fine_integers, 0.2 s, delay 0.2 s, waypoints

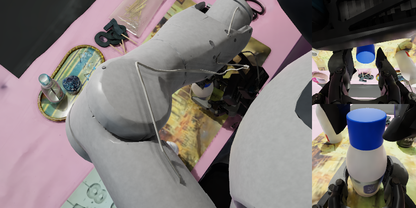R 259 -140 52, 98 19 -10, 19 -98 0, 59. L 250 -142 130, -1 -2 -100, 2 100 -2, 35. Camera 146 215 988, 18 -26 -95, -82 -57 0
25948,-13984,5212,-22223,-2153,-20158,5857,24983,-14164,12997,-380,-31353,241,3471

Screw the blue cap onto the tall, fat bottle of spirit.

25956,-14052,5205,-22214,-2149,-20126,2475,25073,-14127,13080,-428,-31348,225,0
